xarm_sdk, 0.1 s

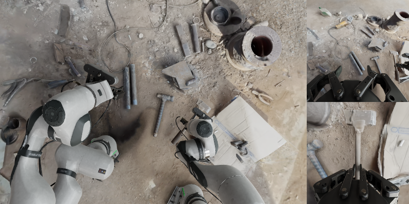R 364 -76 65, 0 0 -100, -16 -99 0, 18. L 349 363 394, 48 -2 -88, 1 -100 3, 89. Camera 303 144 1172, 8 3 -100, 49 -87 1
right.set_servo_cartesian([363.7, -75.6, 65.5, 179.8, 0.1, -8.9])
right.set_gripper_position(173)
left.set_servo_cartesian([349.4, 363.1, 394.2, 177.8, -28.3, 1.8])
left.set_gripper_position(848)

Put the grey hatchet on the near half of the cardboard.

right.set_servo_cartesian([361.4, -81.5, 93.5, 180.0, -0.1, -8.8])
right.set_gripper_position(0)
